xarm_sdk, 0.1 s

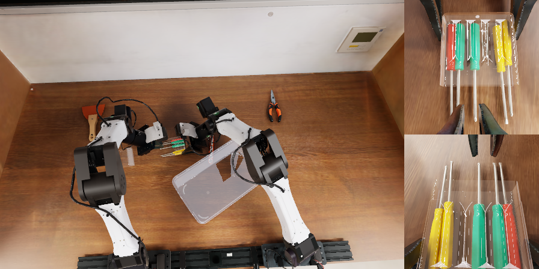R 418 103 15, -16 75 -64, 98 19 -2, 75. L 410 191 38, 10 -60 -79, -99 -17 1, 13. Camera -1 55 940, 45 -3 -89, -5 -100 1
right.set_servo_cartesian([418.3, 103.3, 15.4, -178.5, -50.1, 99.8])
right.set_gripper_position(676)
left.set_servo_cartesian([410.0, 190.8, 38.2, 179.4, -37.7, -79.8])
left.set_gripper_position(119)

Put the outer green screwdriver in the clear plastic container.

right.set_servo_cartesian([420.1, 102.3, 14.6, -178.4, -49.1, 98.9])
right.set_gripper_position(546)
left.set_servo_cartesian([408.0, 188.1, 33.0, 178.1, -37.9, -79.0])
left.set_gripper_position(117)
